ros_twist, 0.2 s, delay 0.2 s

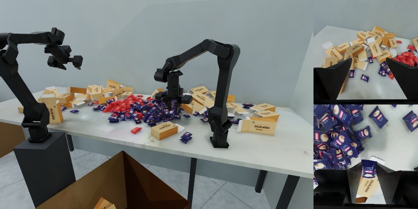R 175 -209 82, 4 -5 -100, -46 -89 3, 27. L 350 399 271, 74 -1 -67, 0 -100 2, 86. Camera -599 -159 405, 94 4 -35, 5 -100 0

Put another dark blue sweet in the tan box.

right_twist: {linear: {x: -0.048, y: -0.074, z: -0.111}, angular: {x: 0.01, y: 0.05, z: -0.45}}
right_gripper: {position: 0.022}
left_twist: {linear: {x: 0.000, y: 0.000, z: 0.000}, angular: {x: 0.00, y: 0.00, z: 0.00}}
left_gripper: {position: 0.086}
